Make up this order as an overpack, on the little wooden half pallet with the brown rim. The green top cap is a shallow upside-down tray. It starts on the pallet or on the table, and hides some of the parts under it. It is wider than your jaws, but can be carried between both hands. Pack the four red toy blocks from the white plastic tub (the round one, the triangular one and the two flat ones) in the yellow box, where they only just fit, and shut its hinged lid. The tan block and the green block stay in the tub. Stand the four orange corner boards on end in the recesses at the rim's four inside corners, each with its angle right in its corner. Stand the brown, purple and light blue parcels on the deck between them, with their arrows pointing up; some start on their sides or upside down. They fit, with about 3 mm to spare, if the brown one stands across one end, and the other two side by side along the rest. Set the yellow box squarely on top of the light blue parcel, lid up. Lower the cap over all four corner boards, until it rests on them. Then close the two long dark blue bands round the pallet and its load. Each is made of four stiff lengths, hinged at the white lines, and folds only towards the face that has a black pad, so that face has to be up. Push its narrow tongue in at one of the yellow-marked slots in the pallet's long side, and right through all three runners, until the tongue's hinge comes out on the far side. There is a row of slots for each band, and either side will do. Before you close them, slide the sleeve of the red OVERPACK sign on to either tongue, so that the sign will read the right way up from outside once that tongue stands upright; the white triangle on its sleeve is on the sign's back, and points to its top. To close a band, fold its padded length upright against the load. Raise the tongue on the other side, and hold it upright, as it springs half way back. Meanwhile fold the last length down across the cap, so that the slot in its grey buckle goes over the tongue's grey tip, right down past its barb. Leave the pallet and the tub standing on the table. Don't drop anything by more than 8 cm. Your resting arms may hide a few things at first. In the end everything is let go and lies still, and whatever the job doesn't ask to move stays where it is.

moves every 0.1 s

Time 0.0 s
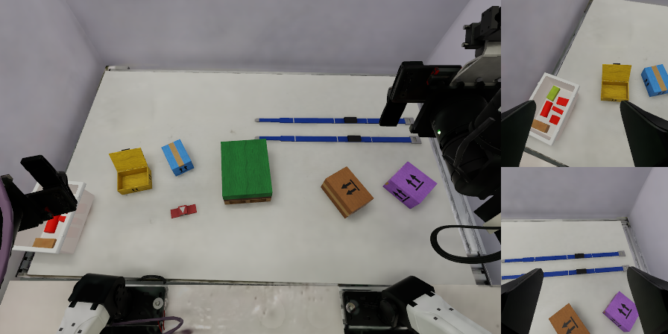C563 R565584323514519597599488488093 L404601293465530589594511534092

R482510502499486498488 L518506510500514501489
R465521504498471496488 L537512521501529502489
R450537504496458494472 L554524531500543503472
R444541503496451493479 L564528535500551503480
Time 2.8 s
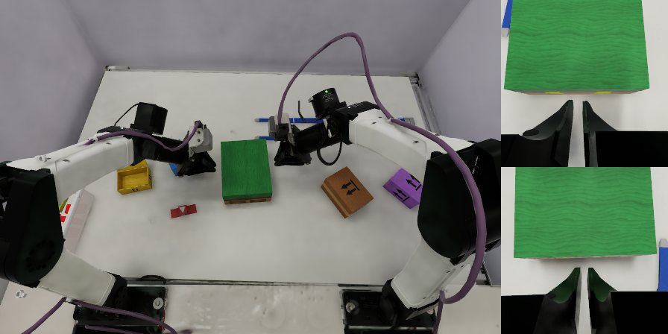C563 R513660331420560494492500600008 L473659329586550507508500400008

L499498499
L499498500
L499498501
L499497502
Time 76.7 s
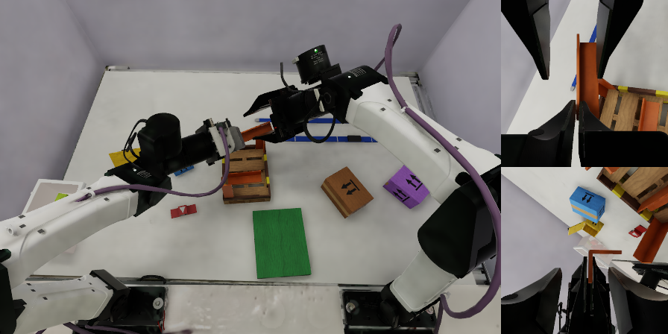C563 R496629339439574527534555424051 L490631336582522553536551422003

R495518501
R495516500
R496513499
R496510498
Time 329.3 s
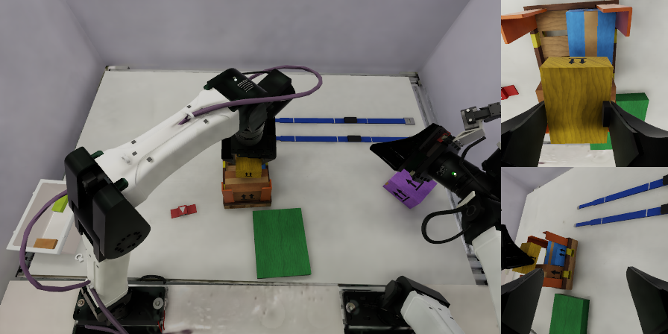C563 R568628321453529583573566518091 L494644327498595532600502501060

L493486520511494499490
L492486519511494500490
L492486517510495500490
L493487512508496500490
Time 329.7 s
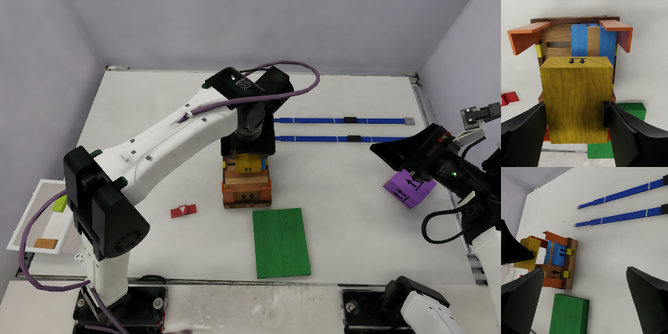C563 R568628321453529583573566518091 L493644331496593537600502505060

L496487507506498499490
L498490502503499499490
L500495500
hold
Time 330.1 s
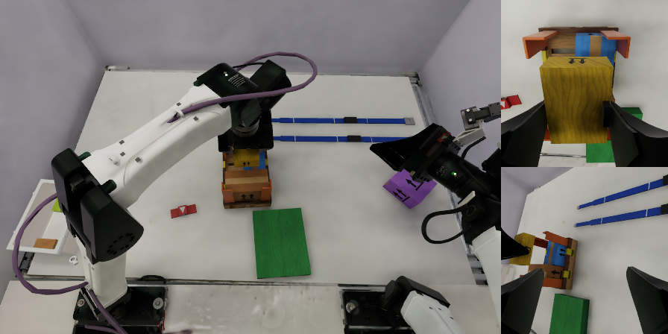C563 R568628321453529583573566518091 L492640332497591541600501506060

L501503499
L501503499
L501502499
L501502499
L501502499
L501502499
L501502499
L502502499
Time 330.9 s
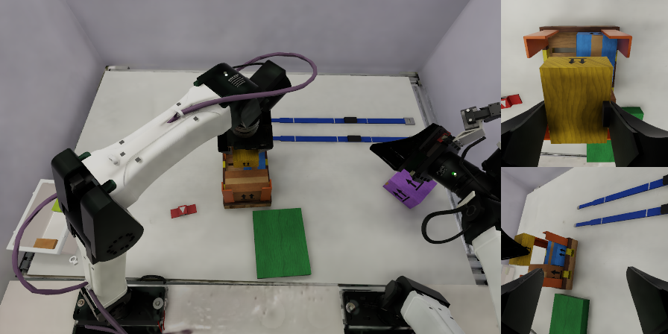C563 R568628321453529583573566518091 L492640332496591541600501506060

L502502500
L502502500
L503502500
L502502500
L502502500
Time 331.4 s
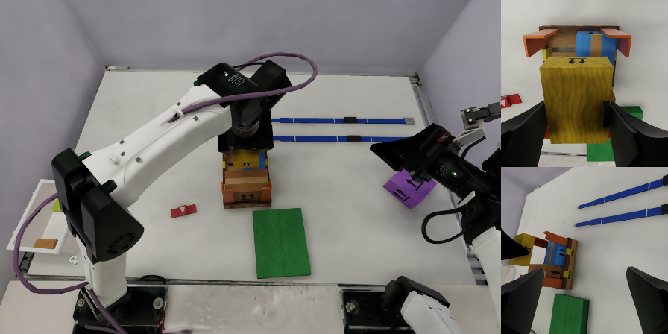C563 R568628321453529583573566518091 L492640332497591541600501506060

L501502500
hold
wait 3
L501507506503501499490
L502513511504502499490
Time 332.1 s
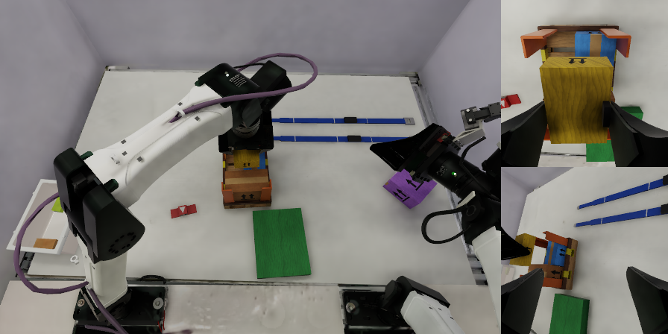C563 R568628321453529583573566518091 L493641332497591541600500506060

L502513510504502499490
L498516509503501500490
L497516509
L495517508
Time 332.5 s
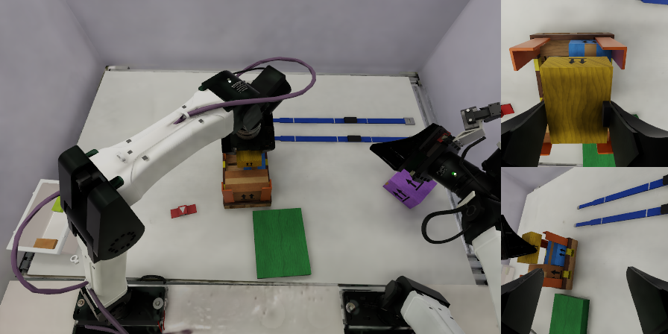C563 R568628321453529583573566518091 L494645334499590543600498506060

L494516507
L495513505
L496512502
L497512499500501502490
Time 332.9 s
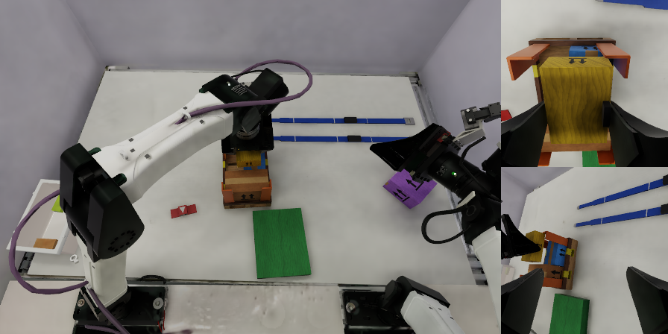C563 R568628321453529583573566518091 L494647336499590543600498507060

L496514497
L496515496499501503490
L496514496499501503490
L497511497
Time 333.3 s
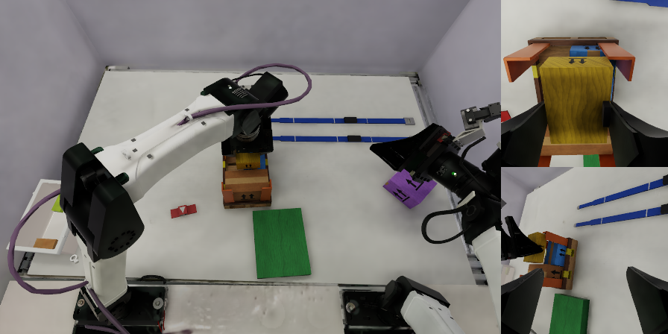C563 R568628321453529583573566518091 L493649336499590543600499507060

L498509497
L497510497
L497509497
L497509496
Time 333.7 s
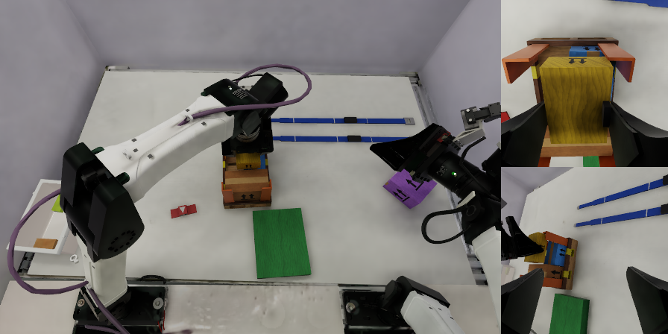C563 R568628321453529583573566518091 L493650335498590543600499507060

L497508497
L498504499
hold
L499499501
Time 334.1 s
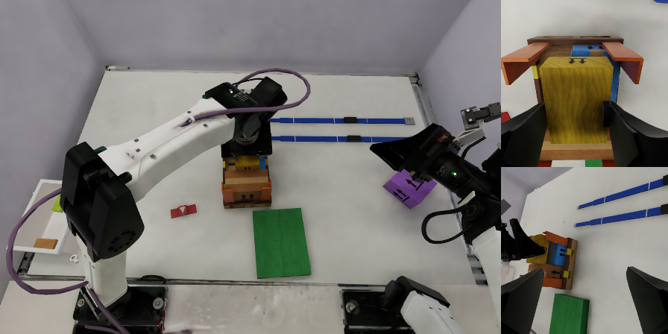C563 R568628321453529583573566518091 L493652335497591542600500506060

L499499500
L498499500
hold
hold
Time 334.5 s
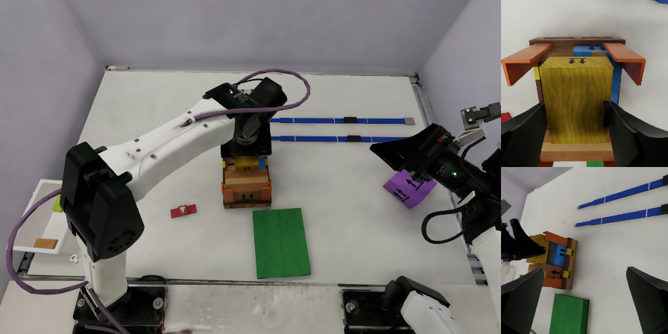C563 R568628321453529583573566518091 L492652335497591542600501506060

L500498500
L500498500
L500498500
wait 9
L507497502501500498490
L512496504502499497490
L516495506503499496490
L518495506503499496490
L517499506502499497490
L514505504
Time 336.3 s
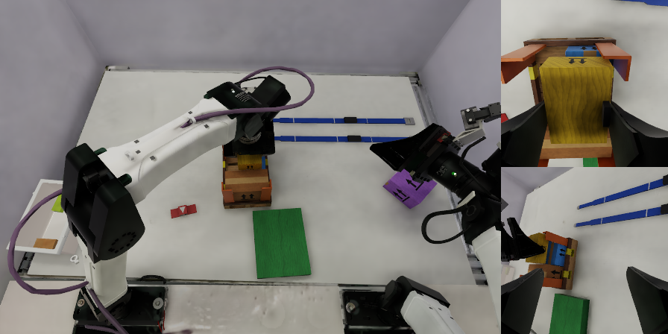C563 R568628321453529583573566518091 L495650335499590544600499505060

L511511503499499500490
L510513502
L510515502499499501490
L510512502
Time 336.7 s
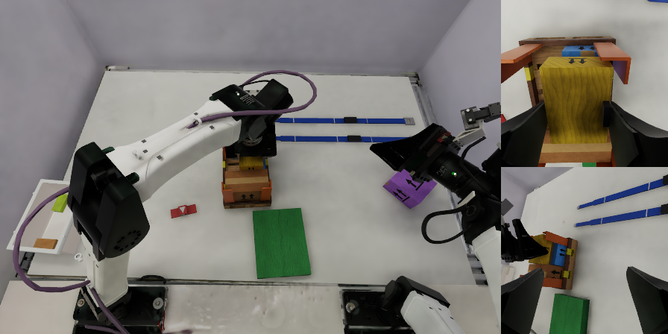C563 R568628321453529583573566518091 L495653335497590543600501505060

L509509503
L509507502
L508506502
L508506502
L508506502
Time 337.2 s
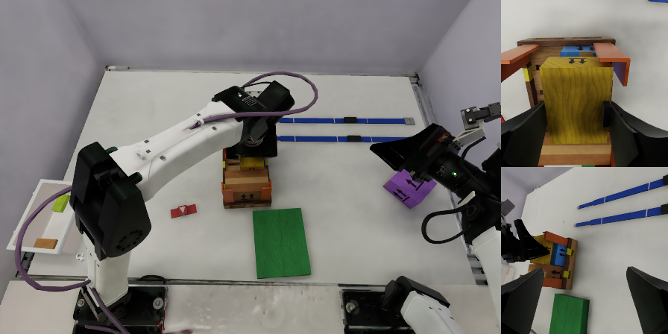C563 R568628321453529583573566518091 L496654335497590543600501505060

L508505502
L506502502
L504498502
L502497502
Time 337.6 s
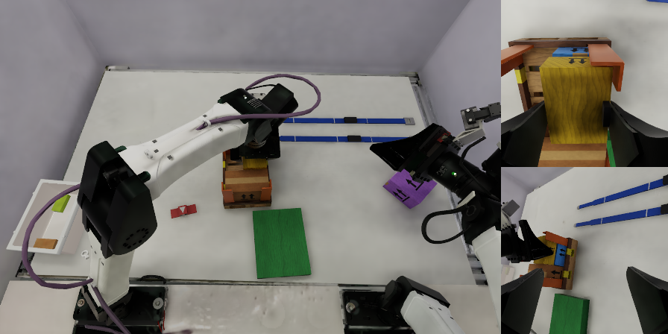C563 R568628321453529583573566518091 L498655335497590543600501506060

L501497501
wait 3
L499503500499500501490
L499506501
L499506501
L500507501500500500490
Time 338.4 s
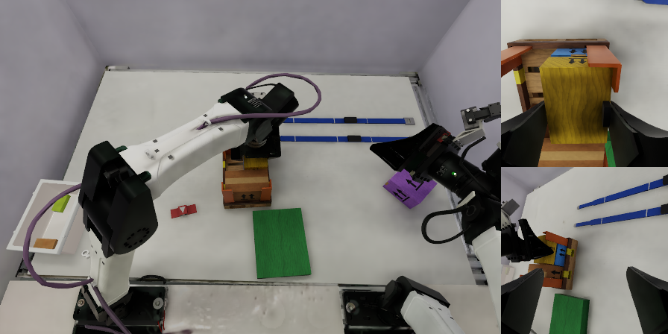C563 R568628321453529583573566518091 L498655336497590543600500506060

L501507501501500498490
L500506500500500499490
L497506497498500501490
L495505495497500502490
